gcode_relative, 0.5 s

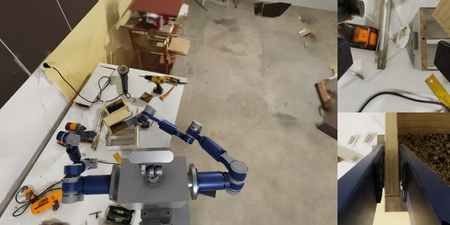R 505 195 190, 49 40 -77, -54 84 9, 11. L 370 457 220, 45 -4 -89, 1 -100 5, 86. Camera -175 -45 1332, 54 -3 -84, -4 -100 1

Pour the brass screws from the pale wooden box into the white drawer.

T1 G91 G1 X-7.8 Y11.6 Z5.3 A-3.5 B-3.6 C5.2 S0.0
